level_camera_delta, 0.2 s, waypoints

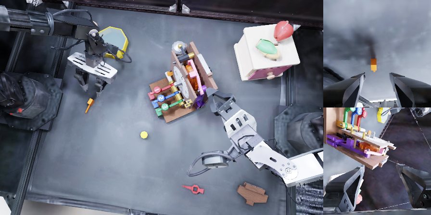R 123 490 137, -45 48 75, -48 -84 25, 67. L -242 660 215, -20 87 -46, 90 -1 -43, 39. Camera 718, -1 97 23, 100 1 0

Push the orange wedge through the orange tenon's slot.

R500500500500500500501 L492504496497499503499
